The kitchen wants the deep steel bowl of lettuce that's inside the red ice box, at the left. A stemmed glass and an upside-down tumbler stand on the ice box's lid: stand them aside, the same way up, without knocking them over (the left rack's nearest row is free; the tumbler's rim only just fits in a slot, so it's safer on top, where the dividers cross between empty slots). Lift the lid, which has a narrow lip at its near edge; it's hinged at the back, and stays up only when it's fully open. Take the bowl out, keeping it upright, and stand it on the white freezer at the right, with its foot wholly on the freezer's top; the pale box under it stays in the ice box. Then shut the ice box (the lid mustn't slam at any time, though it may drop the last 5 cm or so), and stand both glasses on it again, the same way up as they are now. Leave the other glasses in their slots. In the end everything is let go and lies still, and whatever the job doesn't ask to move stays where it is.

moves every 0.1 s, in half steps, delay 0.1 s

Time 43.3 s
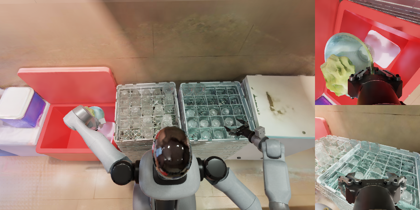C562 R613765361462558572588499547102e625718219 L362851385471592527535537414010e398697335

R425496551510468475500 L487374509502510498490
R411494557510464475500 L493372511502508500490
R411494557510464475500 L499372508502506502490
R411494557509462473500 L509370511502506502490e507412431
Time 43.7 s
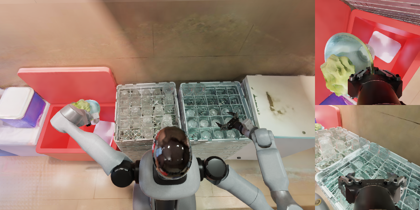C562 R598765371457561566574482565102e635717231 L360825387474592529529537412010e398677324

R411492557509462473500e557482607 L513370509500506500490e509418425
R413490553509464473500 L519372510
R412488547509464473500 L523372510
R411482539509464473493 L527368511
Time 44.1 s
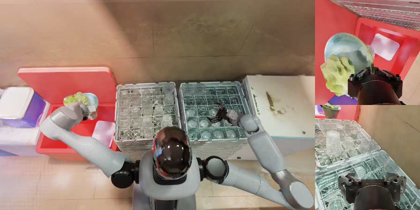C562 R580764382453566559549464579102e645714253 L363799388475592529527536410010e402659311

R411480535509462473493 L529370509e531438431
R413474531509462473490 L535374511504506502490e527446429
R415470530511464473494 L544376514504508502490
R416466528512466475490 L559382512502514502490
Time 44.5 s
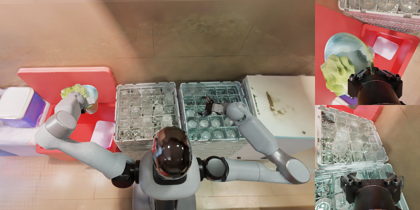C562 R562760389453572550517452586093e649713278 L370773388476592530525536410010e409647299

R416464522510464475493 L570388513502520502490
R418462520511464473489 L588402516504528500490e524472439
R417460518511466473492 L598414517504532500490e515482442
R417458514511464473488 L614436515502538500490
